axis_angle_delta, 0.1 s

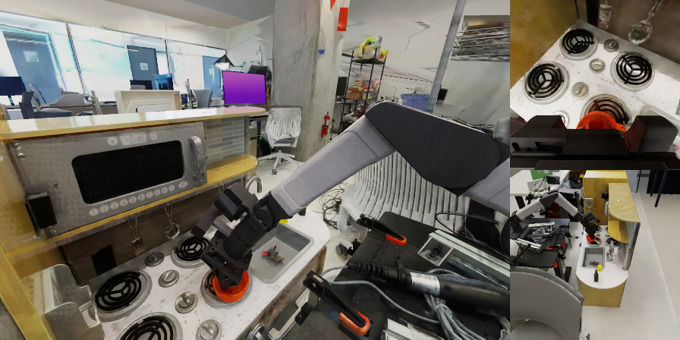R 536 190 52, 48 32 -82, 56 -83 0, 45. Camera 228 402 481, 67 -64 -36, -69 -73 2

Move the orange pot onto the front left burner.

position: 1.1 0.2 5.2; rotation: 0.26 -0.96 0.09 3.6; gripper: 4.5
